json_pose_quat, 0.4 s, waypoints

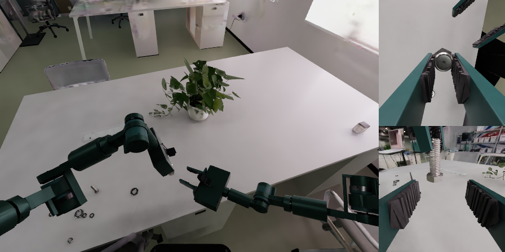R 402 18 154, 46 88 -14, 88 -47 -1, 56. L 422 90 204, 9 -22 -97, -91 -41 1, 20. Base. Camera 59 2 853, 66 0 -75, 0 -100 0
{"right": {"position": [0.402, 0.018, 0.154], "rotation": [0.341, -0.646, -0.387, -0.562], "gripper": 0.056}, "left": {"position": [0.422, 0.090, 0.204], "rotation": [0.068, 0.835, -0.537, 0.097], "gripper": 0.020}, "base": [0.000, 0.000, 0.000]}

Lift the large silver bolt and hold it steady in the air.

{"right": {"rotation": [0.342, -0.646, -0.386, -0.562]}, "left": {"position": [0.425, 0.071, 0.186], "rotation": [0.067, 0.836, -0.536, 0.097], "gripper": 0.000}, "base": [0.000, 0.000, -0.003]}
